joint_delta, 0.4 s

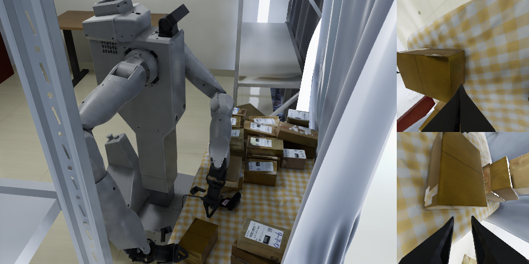R joints 6 -89 58 83 3 37 -21, 336 -573 76, 64 50 -58, 73 -15 67, 32. L joints 50 -5 -91 -69 -43 -23 57, 383 -357 93, -9 -35 -93, 19 91 -36, 0. Torso joints -446. Base. Camera 620 -1333 1225, -23 79 -56, 96 28 0

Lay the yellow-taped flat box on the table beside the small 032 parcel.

R500398506613449479507501 L516544547375539528590500 B500500499
